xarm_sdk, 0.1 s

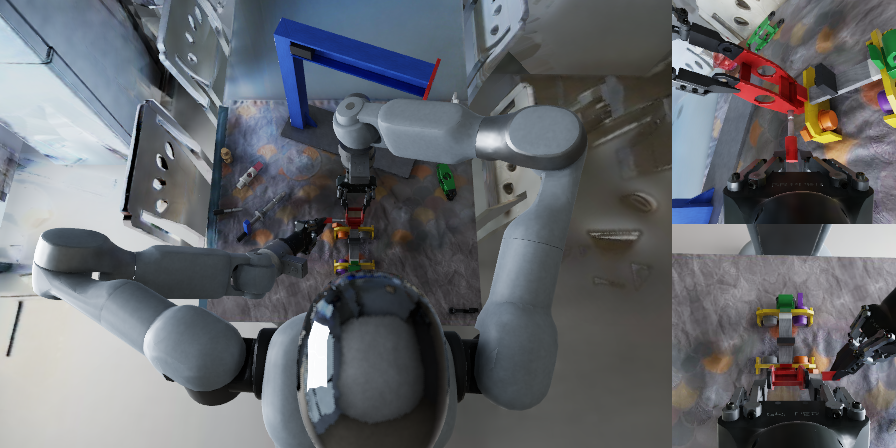R 382 -6 158, -26 0 -97, -1 100 0, 46. L 372 75 75, 62 -50 -61, -70 -1 -71, 15. Camera -8 28 1217, 31 1 -95, 2 -100 -1
right.set_servo_cartesian([381.6, -6.0, 158.5, -179.9, -15.0, -179.3])
right.set_gripper_position(383)
left.set_servo_cartesian([372.0, 75.1, 74.8, -130.4, -21.0, -111.7])
left.set_gripper_position(121)

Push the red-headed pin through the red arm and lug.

right.set_servo_cartesian([381.8, -5.9, 158.5, -179.9, -15.1, -179.3])
right.set_gripper_position(0)
left.set_servo_cartesian([371.9, 68.3, 75.6, -130.4, -21.0, -111.7])
left.set_gripper_position(0)
